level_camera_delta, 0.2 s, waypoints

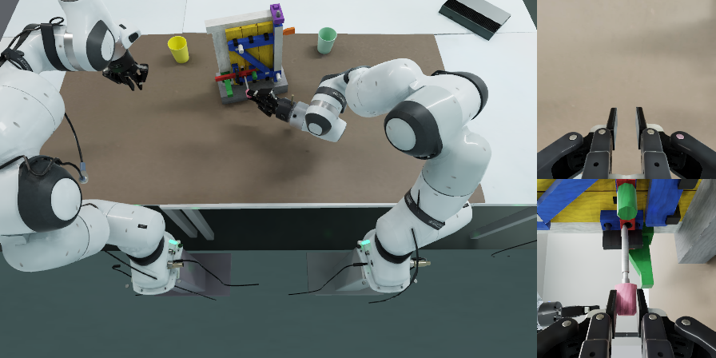R -63 900 717, -88 0 47, 0 100 0, 20. L -426 799 674, -1 100 9, 100 0 8, 22. Camera 1034, 0 92 40, 100 0 0

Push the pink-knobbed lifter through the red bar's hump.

R500498504501500500480 L500500500500500500501
